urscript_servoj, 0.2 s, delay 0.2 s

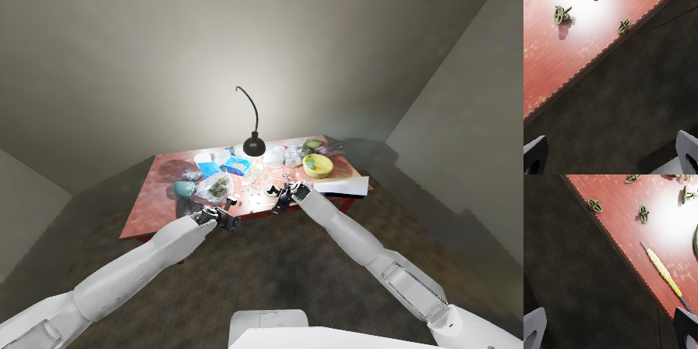R joints -26 -27 42 89 6 -51 50, 598 -30 143, 22 45 -87, 90 -43 1, 89. L joints 16 55 -45 -111 66 50 -20, 512 203 150, 44 -25 -86, -49 -87 -1, 89. Torso joints -205. Base. Camera 158 58 837, 70 -2 -72, -2 -100 1
servoj([-0.4621, -0.4649, 0.7388, 1.5463, 0.1015, -0.8943, 0.8687]) # right
rq_move(2) # right
servoj([0.2751, 0.9520, -0.7803, -1.9303, 1.1450, 0.8657, -0.3476]) # left
rq_move(2) # left
set_torso([-0.205])
set_base([0.000, 0.000, 0.0000])

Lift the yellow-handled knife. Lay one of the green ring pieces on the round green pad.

set_base([0.018, -0.006, 0.0000])
